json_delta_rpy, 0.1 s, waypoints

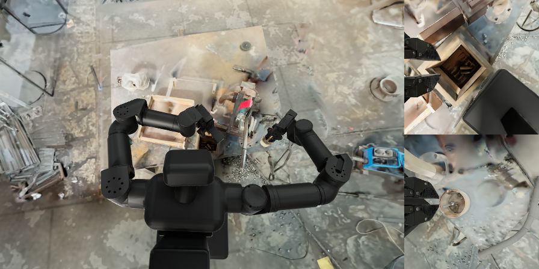R 356 -449 123, -1 0 -100, -62 -79 1, 12. L 340 -59 208, -2 -7 -100, -67 75 -4, 26. Camera 1 -44 1254, 30 1 -95, 6 -100 1

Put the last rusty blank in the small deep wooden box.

{"right": {"position": {"x": 0.0, "y": 0.0, "z": 6.0}, "rotation": {"roll": 0.1, "pitch": -0.4, "yaw": -0.2}}, "left": {"position": {"x": 1.7, "y": 4.1, "z": 6.0}, "rotation": {"roll": 0.2, "pitch": -0.1, "yaw": -0.2}}}
